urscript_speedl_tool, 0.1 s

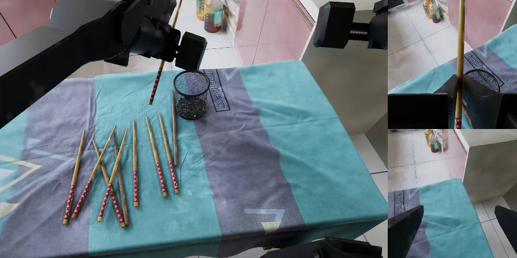R 286 263 381, 11 64 76, 99 -2 -13, 86. L -52 332 446, 23 65 72, 92 9 -38, 5. Camera 550, 1 82 57, 100 -1 0

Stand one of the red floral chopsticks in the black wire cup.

speedl(in_tool([0.000, 0.000, 0.000, 0.00, 0.00, 0.00]), a=5) # right
rq_move(0) # right
speedl(in_tool([0.146, 0.099, 0.124, -0.14, 0.58, -0.15]), a=5) # left
rq_move(255) # left
